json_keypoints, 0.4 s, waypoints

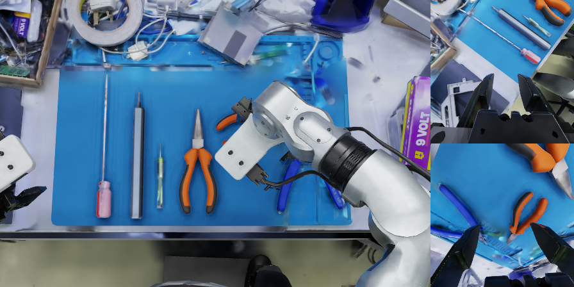R 311 -83 38, -1 -1 -100, 70 71 -2, 81. L 228 249 93, 31 -42 -85, -80 -61 0, 39. Camera 141 5 847, 19 -1 -98, 4 -100 2
{"right": {"points": [313.2, -82.3, 158.4, 276.0, -119.0, 39.2, 346.8, -47.3, 37.6]}, "left": {"points": [190.2, 299.5, 195.1, 204.4, 231.3, 93.0, 251.5, 267.1, 92.8]}}

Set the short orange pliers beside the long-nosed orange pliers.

{"right": {"points": [334.2, -52.4, 156.6, 287.5, -74.1, 36.8, 380.2, -31.9, 36.4]}, "left": {"points": [190.3, 299.6, 195.0, 204.0, 231.1, 93.0, 251.8, 267.4, 92.7]}}
